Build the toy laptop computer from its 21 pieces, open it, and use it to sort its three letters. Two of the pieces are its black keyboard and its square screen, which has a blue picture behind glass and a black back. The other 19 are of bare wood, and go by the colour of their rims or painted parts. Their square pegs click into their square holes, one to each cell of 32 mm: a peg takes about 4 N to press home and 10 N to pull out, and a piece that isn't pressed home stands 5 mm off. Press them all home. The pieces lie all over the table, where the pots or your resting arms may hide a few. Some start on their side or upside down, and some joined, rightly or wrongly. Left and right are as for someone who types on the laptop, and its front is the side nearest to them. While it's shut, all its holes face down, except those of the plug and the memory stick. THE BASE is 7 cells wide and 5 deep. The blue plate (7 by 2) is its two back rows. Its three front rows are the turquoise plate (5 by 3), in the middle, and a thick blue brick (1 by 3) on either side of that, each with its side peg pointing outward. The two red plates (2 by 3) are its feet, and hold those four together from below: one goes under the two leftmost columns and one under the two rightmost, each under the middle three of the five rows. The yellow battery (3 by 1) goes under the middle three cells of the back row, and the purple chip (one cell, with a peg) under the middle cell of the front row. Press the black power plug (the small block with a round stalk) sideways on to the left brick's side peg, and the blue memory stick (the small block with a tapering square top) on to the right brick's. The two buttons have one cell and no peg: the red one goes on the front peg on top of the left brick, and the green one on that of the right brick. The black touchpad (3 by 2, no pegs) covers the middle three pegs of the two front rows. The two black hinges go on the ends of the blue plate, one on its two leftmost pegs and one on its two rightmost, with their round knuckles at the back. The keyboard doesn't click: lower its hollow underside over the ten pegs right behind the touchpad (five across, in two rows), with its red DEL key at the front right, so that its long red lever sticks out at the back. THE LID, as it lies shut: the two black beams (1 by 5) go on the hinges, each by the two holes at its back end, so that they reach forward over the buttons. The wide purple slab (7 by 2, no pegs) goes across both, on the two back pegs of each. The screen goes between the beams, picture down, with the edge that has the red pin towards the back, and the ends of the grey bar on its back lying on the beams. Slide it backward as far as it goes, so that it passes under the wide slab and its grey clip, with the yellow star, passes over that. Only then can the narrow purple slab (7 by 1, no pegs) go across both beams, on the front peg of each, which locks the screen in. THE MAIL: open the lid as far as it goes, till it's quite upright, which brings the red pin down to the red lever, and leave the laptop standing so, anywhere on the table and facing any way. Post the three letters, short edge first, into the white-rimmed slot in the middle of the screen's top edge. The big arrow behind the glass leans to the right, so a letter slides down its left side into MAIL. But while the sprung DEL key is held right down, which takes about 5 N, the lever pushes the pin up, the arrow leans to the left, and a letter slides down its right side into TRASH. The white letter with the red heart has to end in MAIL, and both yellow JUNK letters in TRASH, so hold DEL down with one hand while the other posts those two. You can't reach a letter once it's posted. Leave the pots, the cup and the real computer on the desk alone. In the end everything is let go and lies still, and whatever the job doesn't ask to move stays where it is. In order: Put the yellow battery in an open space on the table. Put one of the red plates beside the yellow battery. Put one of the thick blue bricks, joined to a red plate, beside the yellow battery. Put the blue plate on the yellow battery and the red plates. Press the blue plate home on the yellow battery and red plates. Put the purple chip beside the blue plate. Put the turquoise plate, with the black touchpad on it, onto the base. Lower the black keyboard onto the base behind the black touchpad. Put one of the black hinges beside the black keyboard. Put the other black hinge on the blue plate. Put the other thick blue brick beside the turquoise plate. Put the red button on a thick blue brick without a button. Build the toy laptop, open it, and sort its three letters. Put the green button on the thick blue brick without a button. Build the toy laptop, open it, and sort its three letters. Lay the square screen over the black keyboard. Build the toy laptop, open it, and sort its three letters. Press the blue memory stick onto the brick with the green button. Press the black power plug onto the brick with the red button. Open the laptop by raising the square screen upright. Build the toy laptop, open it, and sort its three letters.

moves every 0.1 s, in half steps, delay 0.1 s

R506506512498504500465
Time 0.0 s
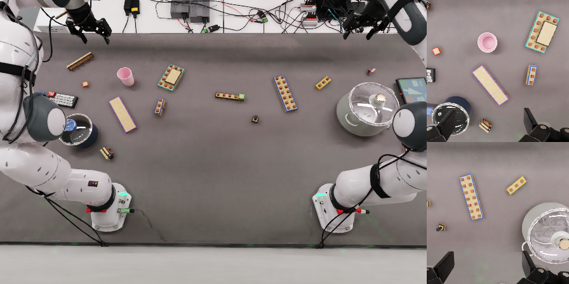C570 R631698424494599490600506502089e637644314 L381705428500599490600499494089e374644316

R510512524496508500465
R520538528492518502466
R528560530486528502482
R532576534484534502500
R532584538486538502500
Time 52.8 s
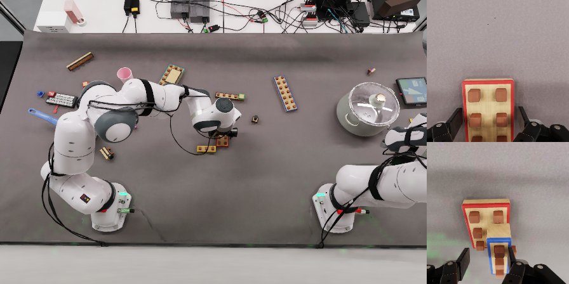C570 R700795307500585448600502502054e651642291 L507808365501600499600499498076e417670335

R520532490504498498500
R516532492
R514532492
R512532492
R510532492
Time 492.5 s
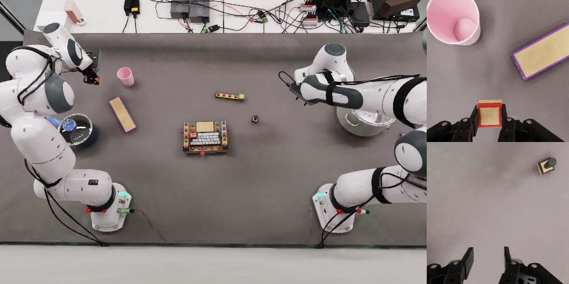C570 R600767397501600500426501567044e631641299 L346781435505600497505497400031e369655336

L576468466506528508490
L576468466506528508490
L572470470508528506490
L574472470508528506490
L574474470508528506490
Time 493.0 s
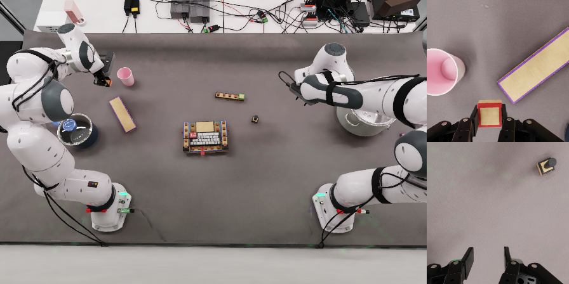C570 R600767397501600500426501567044e631641299 L363778429504600497488497401031e373650329

L570474472508526508490
L572474472508528508490
L574474474508528508490
L572476476508528506490
L574476476508528506490
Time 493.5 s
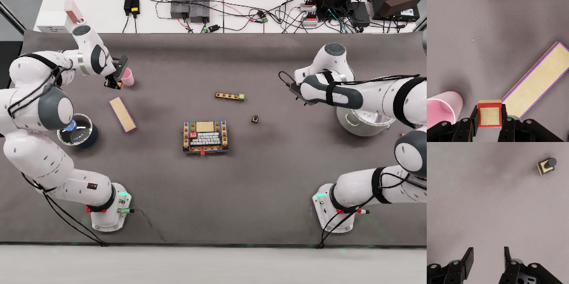C570 R600767397501600500426501567044e631641299 L380775424503600496472497404031e376647324

L576478476508528506490
L574478478510526506490
L576480478510528506490
L576480478510528506490
L574480480510528506490
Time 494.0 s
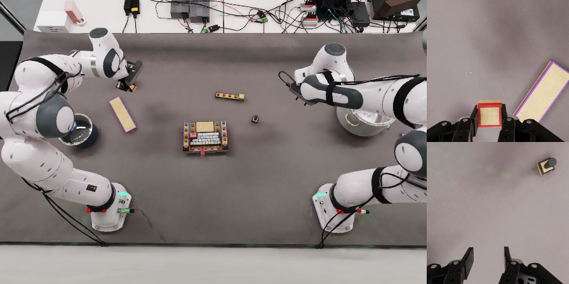C570 R600767397501600500426501567044e631641299 L397774419502600496457498410031e379646320

L576480480510526504490
L576480482510528504490
L576482482510528504490
L576482482508528504490
L578484482508526504490
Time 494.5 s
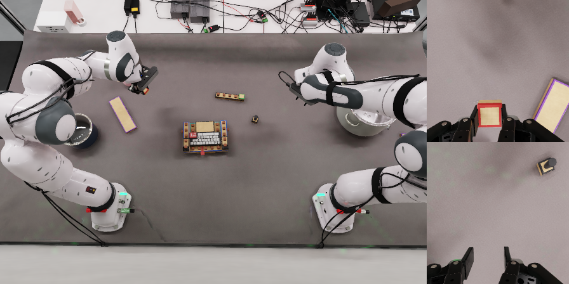C570 R600767397501600500426501568044e631641299 L414772414502600497443499418031e382645317

L578484484508526504490
L580484484508526504490
L582484486510528504490
L582484490510528504490
L584484494510528502490
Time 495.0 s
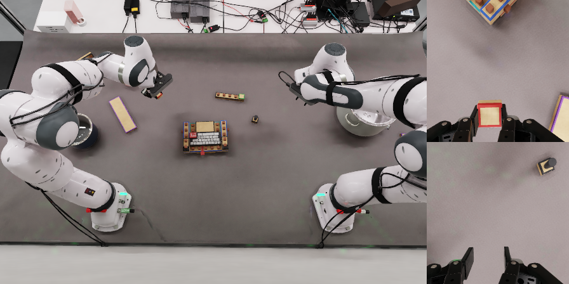C570 R600767397501600500426501568044e631641299 L431772407502600497431499428031e385645316

L586484496508526502490
L588488498508526502490
L562492508508520502490
L564498508506520502490
L570502508506522504490
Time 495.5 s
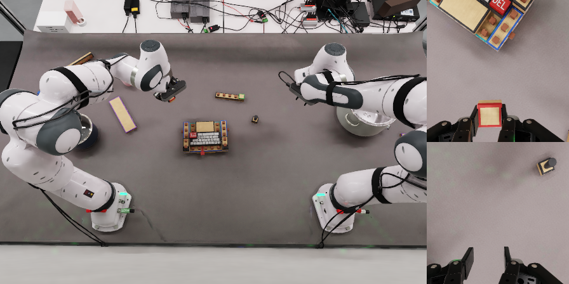C570 R600767397501600500426501568044e631641299 L446770402503600498421501438031e388645315

L584504506506524504490
L568504508504518504490
L574506506504520502490
L574506506504520502490
L584506504504524504490
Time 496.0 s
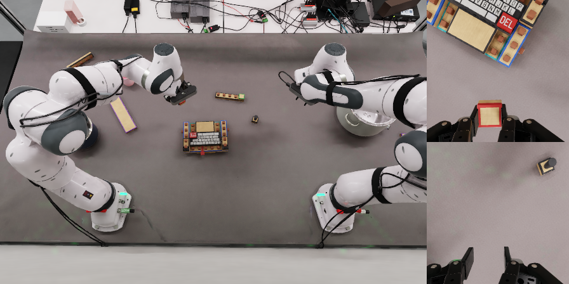C570 R600767397501600500426501568044e631641299 L459771398503600498414502448031e392647317

L568504508504518504490
L574506506504518504490
L578508504504520502490
L588510502504524502490
L570508506504518504490
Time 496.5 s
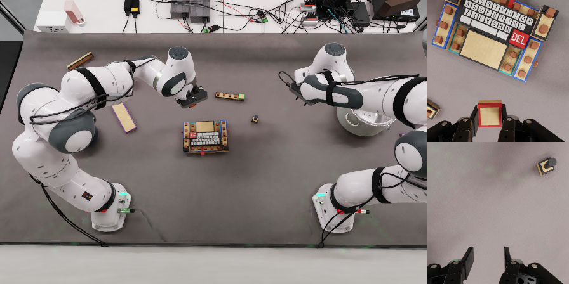C570 R600767397501600500426501568044e631641299 L473772394504600498409502459031e396649320

L574512504504518504490e528528538
L578514504504520504490e532532540
L590516500504522502490
L570512508504514502490
L570520506504516502490
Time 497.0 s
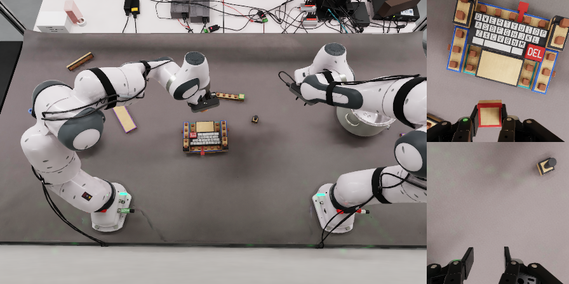C570 R600767397501600500426501568044e631641299 L487774389503600497404502472031e401653324

L574526502504518502490
L582532496504520504490
L568526500504516504490
L560530498502516504490
L548530502502514504490
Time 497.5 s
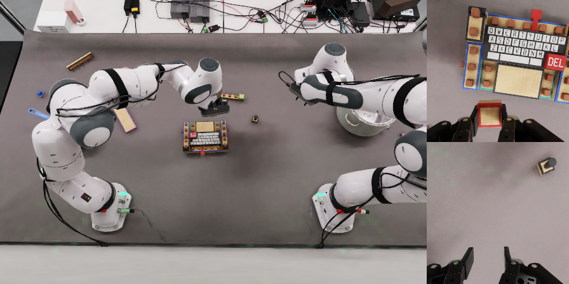C570 R600767397501600500426501568044e631641299 L498778385502600496402502481031e407657327

L542530502504514504490
L538528504504512504490
L534524504504512504490
L530518508504510504490
L524512512506508502490
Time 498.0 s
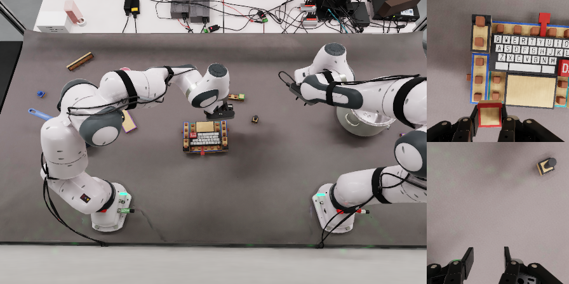C570 R600767397501600500426501568044e631641299 L503783381501600495401500488031e410661329

L524508514508508502490
L524504514508508500490
L528502514510510500490
L530502512510510500490
L528504514510508500490
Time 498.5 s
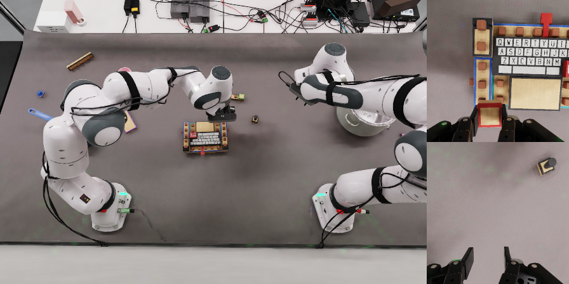C570 R600767397501600500426501568044e631641299 L505783380500600496400500492031e412662330

L526504516508506500490
L520506520508504498490
L518504522508502498490
L516504524508502498490
L516504524508502498490
L516504524508502498490
L516504524508502498490
L516504522508502498490
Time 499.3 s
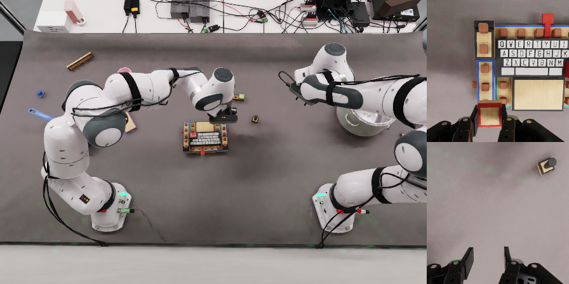C570 R600767397501600500426501568044e631641299 L506783380500600497400500494031e413662329

L516504520
L512506512
L510504508
L508502508
L508502506
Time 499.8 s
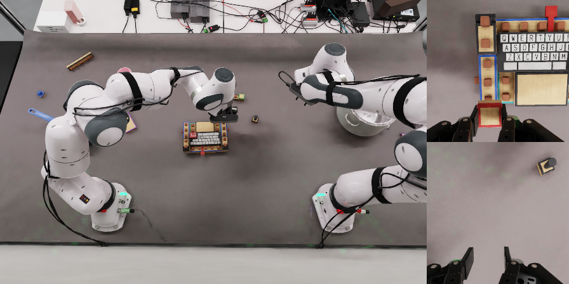C570 R600767397501600500426501568044e631641299 L507784381500600499400500496031e413663330

L506502506
L506502506
L506502506
L506502506
L506502506
L506502506
L506502506
L504502504
L504500502
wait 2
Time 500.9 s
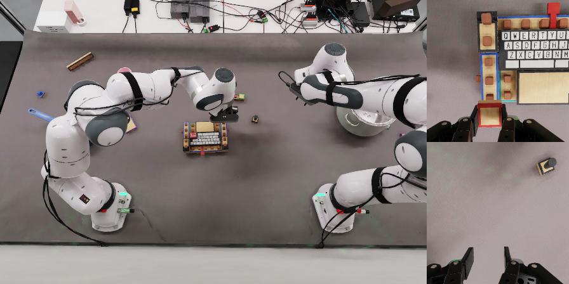C570 R600767397501600500426501568044e631641299 L508784382501600500400501496031e413663330

hold
L502508500
L502514500
L502520498498500502490
L502524498
L502524500
L502520502
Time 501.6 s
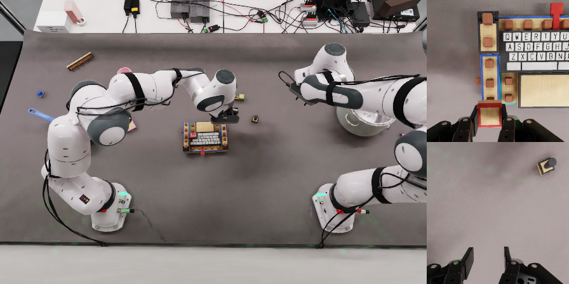C570 R600767397501600500426501567044e631641299 L508787381500600499400500495031e414665331

L502512504
L502506506
L502500506
L500498504
hold
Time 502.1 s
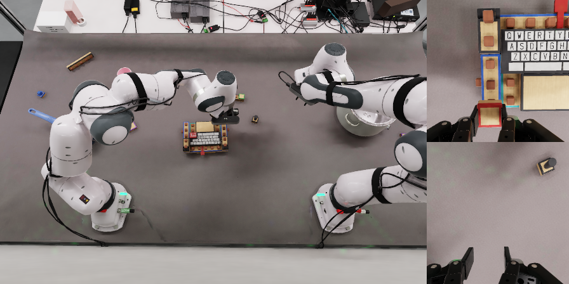C570 R600767397501600500426501567044e631641299 L509789382500600499400500495031e415666332

hold
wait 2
L498506502504500500490
L498512500504502502490
L498514498
L498516496
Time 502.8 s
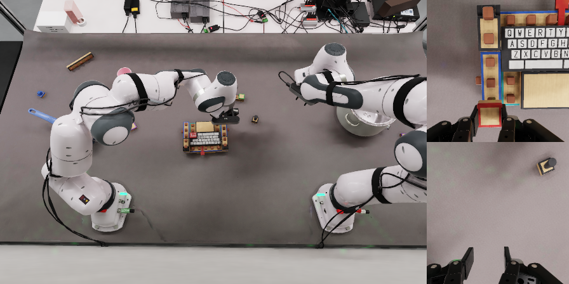C570 R600767397501600500426501567044e631641299 L509790382499600500400499496031e416666332

L498516498
L498514500
L498514500
L500510500
L500506502502500498490
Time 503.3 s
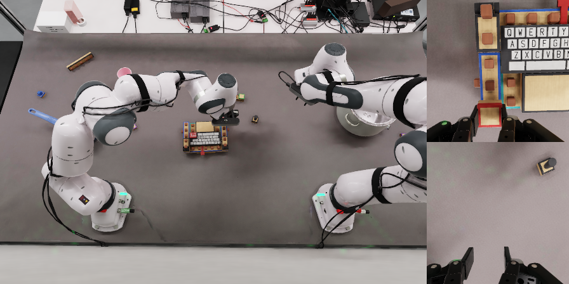C570 R600767397501600500426501567044e631641299 L508792382499600500400499496031e417667332

hold
hold
hold
L498502498
L496502496
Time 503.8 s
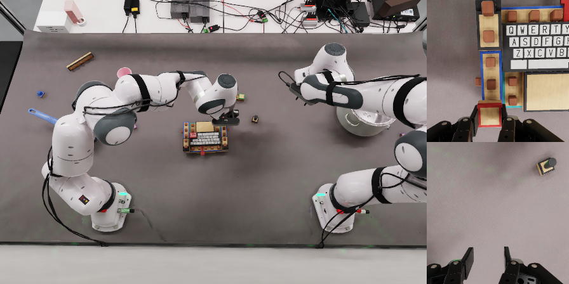C570 R600767397501600500426501567044e631641299 L509792382500600501400500496031e417667332

L496502496
L496502496
L496502496
L496502496
L496502496
L496502498
L496502498
L496500498
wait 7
L498496500
L498496500
L498496500
L498496500
L498496500
L498496500
L496496500
L496496500
L496496500
L496496500
L496496500
L496496500
L496498500
hold
hold
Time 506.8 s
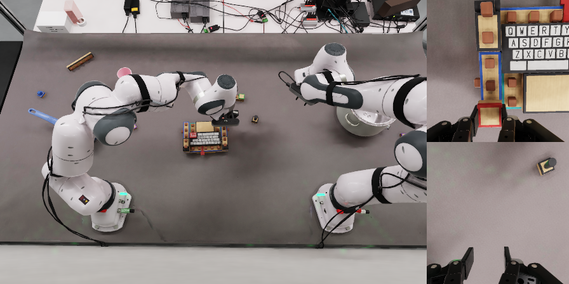C570 R600767397501600500426501567044e631641299 L509792382500600501400500496031e417667332

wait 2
L498506498
L498510496498500502490
L496512494
L498512496
L500510498
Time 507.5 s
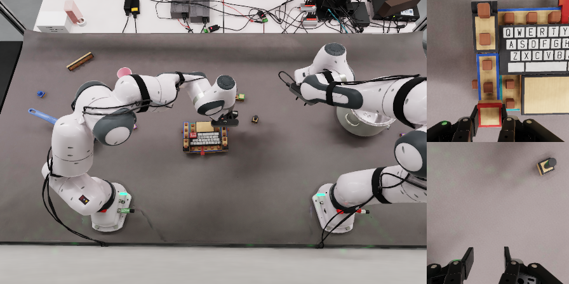C570 R600767397501600500426501567044e631641299 L508793381499600501400499497031e417667332

L500510498
L500510498
L500514498
L500516498
L502518498
L504520500
L504520502
L504520502
L504520502
L504520502
L504520502
L504520502
L504520502
L504520502
L504520502
L504520502
L504520502
L504520502
L504520502
L504520502
L504520502
L508514504
L510510504
L510510506
L510510506
L508510504
L506510500
L506510502
L506510502
L506510502
L506510502
L506510502
L506510502
L506510502
L506510502
L506510502
L506510502
L506510502
L506510502
L506510502
L506510502
L506510502
L510506504
L512500504
L514500504
L514500504
L512500502
L510496502
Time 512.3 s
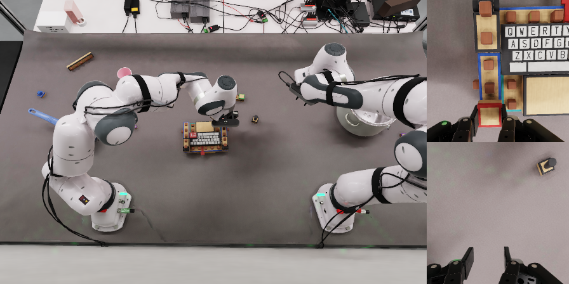C570 R600767397501600500426501567044e631641299 L509795382499600501400499496031e417668333

L510488502
L510486502
L506486502
L502486500
L502486500
L502486500
L502486500
L502486500
L502486500
L502486500
L502488500
L502488500
L502490500
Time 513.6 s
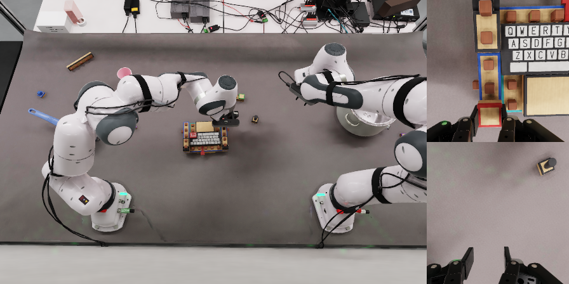C570 R600767397501600500426501567044e631641299 L509794382499600500400499496031e417668333

L502490500
L502492500
L502492500
L502492500
L502492500
L502492500
L502492500
L502492500
L502494498
L502496498
hold
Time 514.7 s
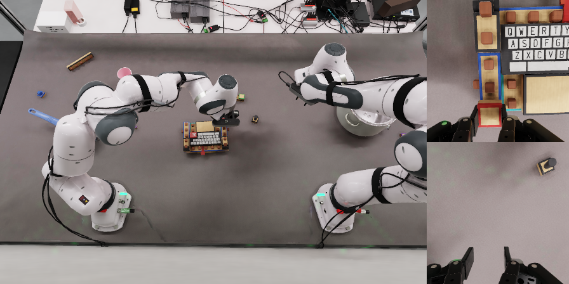C570 R600767397501600500426501567044e631641299 L509793382499600501400499496031e417668333

L500502496
L496506492
L494508492
L494508492
L492510492
L490510492
L490510492
L490512490
L490512490
L490514490
L490516490
L490518490498500504490
L492518492
L494516494498498502490
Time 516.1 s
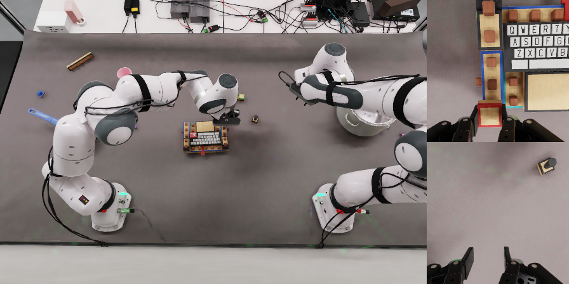C570 R600767397501600500426501567044e631641299 L509792383499600501400499496031e417668333

L494516496
L494516498
L494516498
L494516498
L494516498
L494516498
L496516496
L496514496
L498510496
L500510496
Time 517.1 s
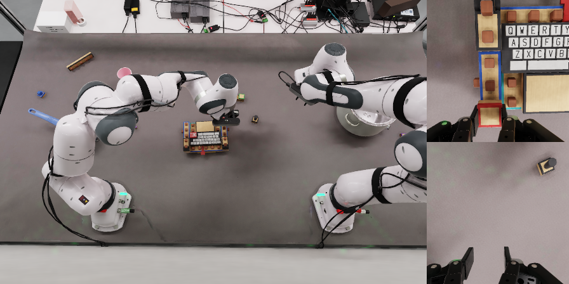C570 R600767397501600500426501567044e631641299 L509793382498600501400498495031e417668333

L500510496
L500510496
L500510496
L500510496
L500510496
L500510496
L500510496
L500510496
L496508494
L494506490
L494506490
L494506488
L494506488
L494508488
L496508490
L500510492
L498510494
L498510494
L498510494
L498510494
L498510494
L498510494
L498510494
L498510494
L498510494
L498510494
L498510494
L498510494
L498510494
L498510494
L498510494
L496504490
L492498486
L492498484
L492498482
L492498482
L492498482
L496502484
L502502494
L504496500
L502494504
L500496506
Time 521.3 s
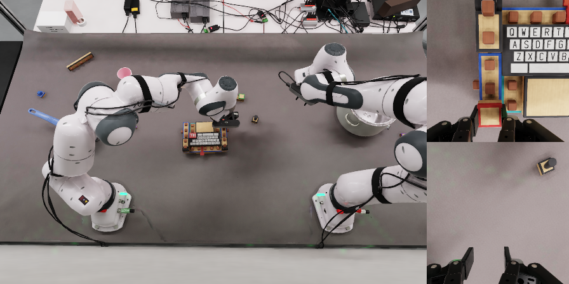C570 R600767397501600500426501567044e631641299 L508795381498600500400498495031e418668333

L500496506
L502496506
L502496506
L502496506
L502496506
L502496506
L502496506
L502496506
L502496506
L502496506
L502496506
L502496506
L502496506
L498510500
L494524494498504502490
L494534494
L494542494
L498540498500504500490
L500540500
L500540500
L500538500
L506522506504504498490
L510504512506504496490
L506506506504504496490
L502506502502504498490
L500506500
L500506500
L500506500
L500506500
L500506500
L500506500
L500504500
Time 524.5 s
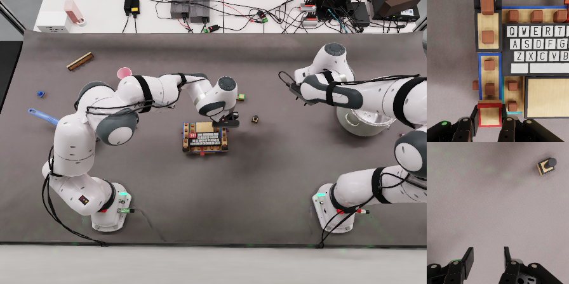C570 R600767397501600500426501567044e631641299 L508796381499600500400499496031e418668333

hold
hold
L500500500500500500514
L500500500500500500513
L500500500500500500513
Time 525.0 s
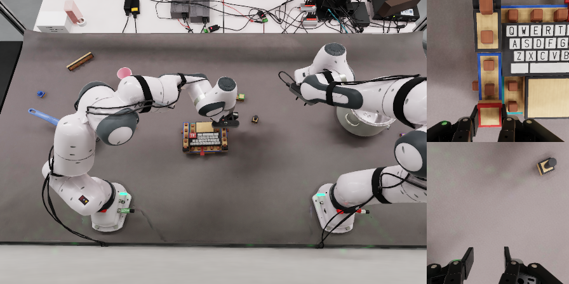C570 R600767397501600500426501567044e631641299 L509796381499600500400499496038e418669333

L498500500500500500506
L498496498
L498492498
L498492498
L498490498
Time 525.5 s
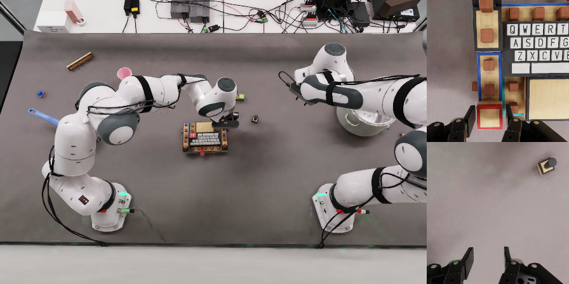C570 R600767397501600500426501567044e631641299 L509797381499600500400499496044e417668333

L498490498
L498490498
L498490498
L502460504504502500500
L504430512506502498500
L484408512506498498505
L462396510506496502505
L428410508502490504505
L404428506500486506500
L404450502496484506500
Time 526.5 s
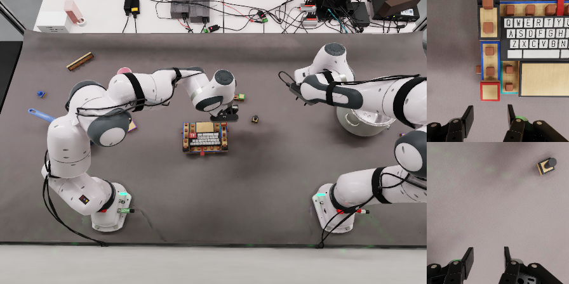C570 R600767397501600500426501567044e631641299 L505783386501600505400501494049e412662330

L404464508496480504500
L406470516496478500500
L412472524498476498500
L412474532500474494500
L412474536502472492500
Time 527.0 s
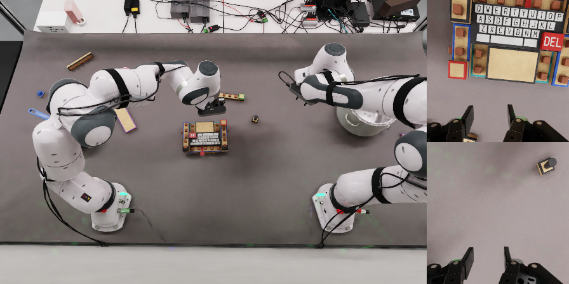C570 R600767397501600500426501567044e631641299 L489780393500600505402501482049e404656327

L416474536502472492500
L414476536502472492500
L416476536502472490500
L420476536502472490500
L418478536502472490500
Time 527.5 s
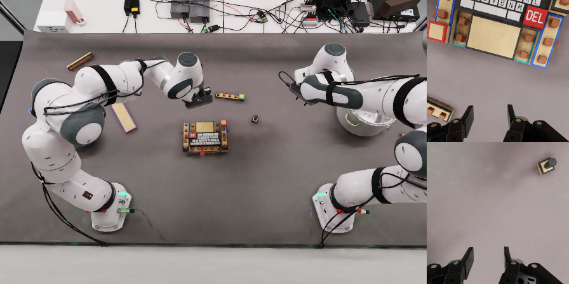C570 R600767397501600500426501567044e631641299 L474778403504600507406506467049e398653326

L418478538502472490500
L420478536502474490500
L420478536502474488500
L418480536502474488500
L420480536502474488500
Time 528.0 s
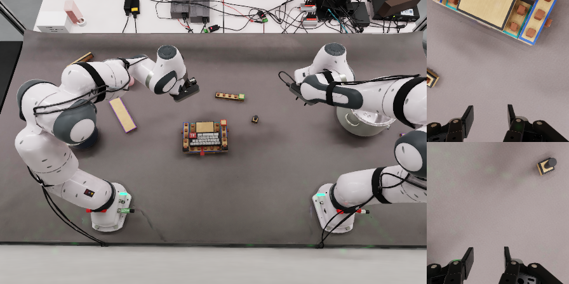C570 R600767397501600500426501567044e631641299 L459777413508599510413512452049e392650325

L418480536502474488500
L420480536502474488500
L422480536502474488500
L420480536502474488500
L420482536502474488500
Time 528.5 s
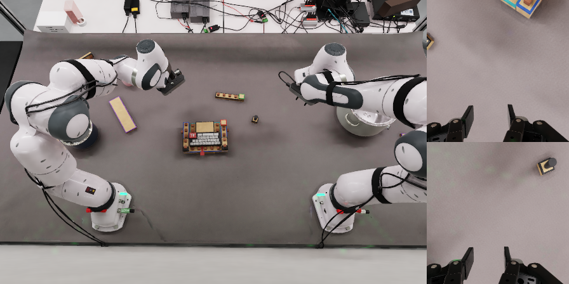C570 R600767397501600500426501567044e631641299 L443776423513598513423518438049e388649325

L422482534502476488500
L420482534502476488500
L420482534502476488500
L420482534502474486500
L420482534500474486500
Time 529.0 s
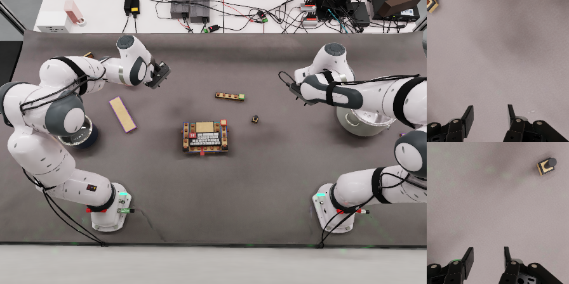C570 R600767397501600500426501567044e631641299 L427775432517597517435524428049e383649326

L420482534500476486500
L420484536500476486500
L448484526502482490500
L450486528502482490500
L450486532502482488500
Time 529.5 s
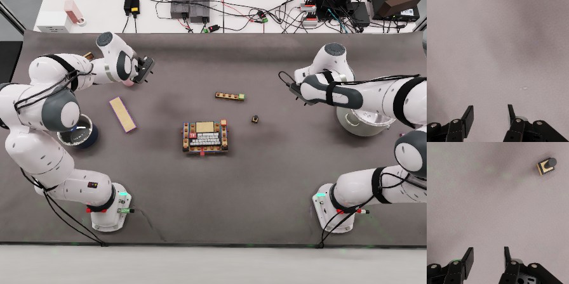C570 R600767397501600500426501567044e631641299 L411775438520596520448528419049e379649327

L438488538500478486500
L450488532500484488500
L446490536500484488500
L444492540500482486500
L436496546500480484500
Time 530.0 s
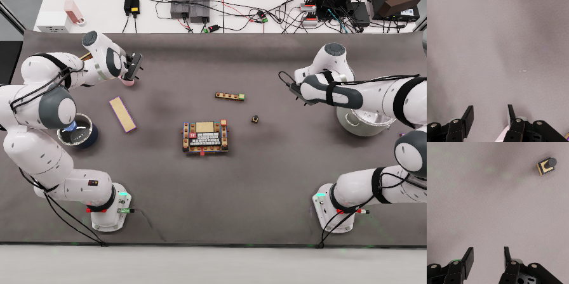C570 R600767397501600500426501567044e631641299 L399773443523594524459532414049e376649328

L452498540498484486500
L448502542498484486500
L448502544496484484500
L438502546496482482500
L454500538496486486500
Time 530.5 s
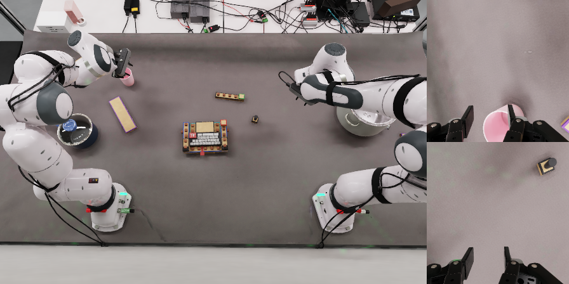C570 R600767397501600500426501567044e631641299 L385774448525593528472534410049e372651330

L450500538496486484500
L448500540498484482500
L438500542498482480500
L452500536498486484500
L448502538496486484500e466522528
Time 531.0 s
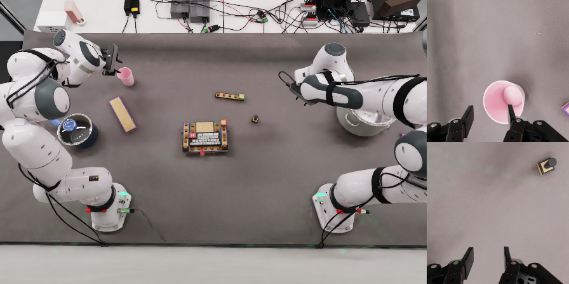C570 R600767397501600500426501567044e631641299 L371774453527591531485535408049e368653334

L446502540496486482500e462524530
L438500544496482478500
L456500538498486480500
L452500538498484480500
L452500540498484480500
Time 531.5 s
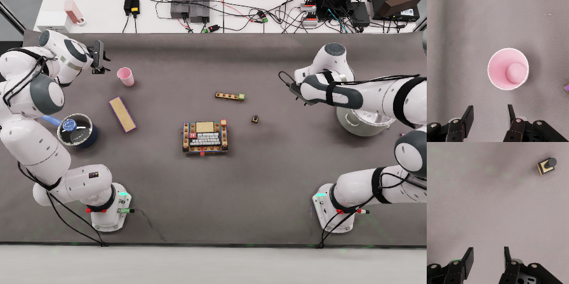C570 R600767397501600500426501567044e631641299 L357776457529590533497535406049e361656337

L442500542498482478500
L458500538498488480500
L450502538498486480500
L444502538498484478500
L434502542498482478500
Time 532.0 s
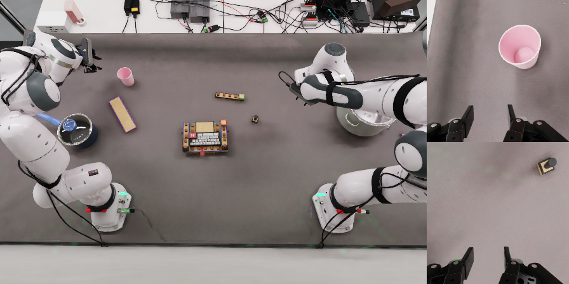C570 R600767397501600500426501567044e631641299 L344777460533588535509534406049e356660340

L450500536498486480500
L446502536498486480500
L444502538498484478500
L432502540496480476500
L450500536498484480500
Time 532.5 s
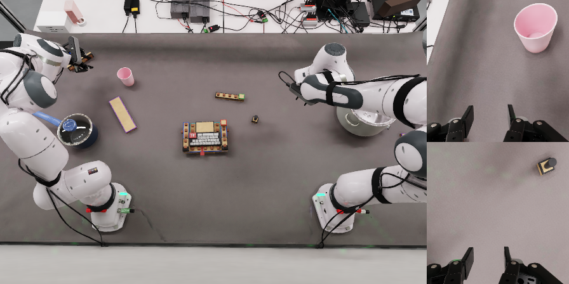C570 R600767397501600500426501567044e631641299 L330778463536585538521532408049e350665343

L444502538498484480500
L442504538498484478500
L432504540496482476500
L448502536498486480500
L444504536498486478500
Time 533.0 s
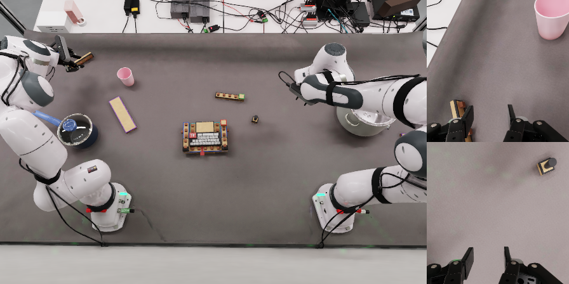C570 R600767397501600500426501567044e631641299 L316780465538583540533528410049e343671346

L450504536498486478500
L452502536498486478500
L454502536500488480500
L466500534500490484500
L480496522498490482500
